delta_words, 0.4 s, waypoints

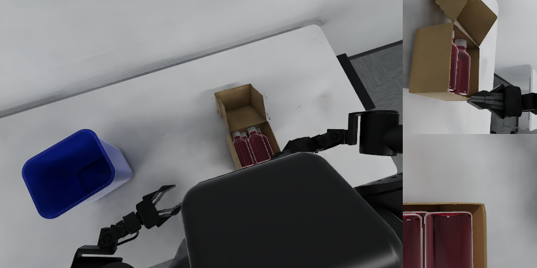R 267 742 73, -66 71 -25, -28 9 96, 2. L -79 677 -47, 81 32 49, 52 0 -86, 50. Camera 859, 0 97 22, 100 0 0

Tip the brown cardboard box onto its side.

R right 4 down 19 near 10 tipaway 5 tipleft 2 open 21 L right 0 open 1
